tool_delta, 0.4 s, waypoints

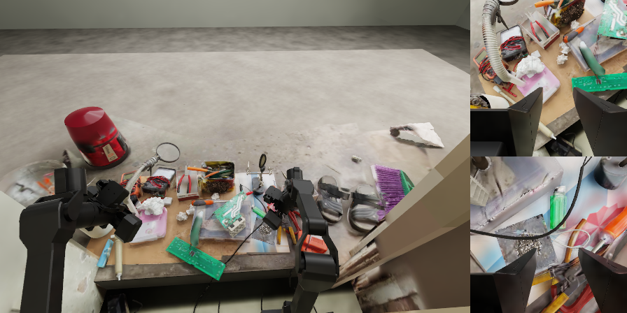R 162 775 435, -28 94 20, 60 1 80, 46. L -315 558 314, 19 83 53, 85 14 -52, 33. Camera 858, 0 72 70, 100 0 0

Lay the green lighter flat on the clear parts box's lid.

R492506516500501497494 L500500500500500500501
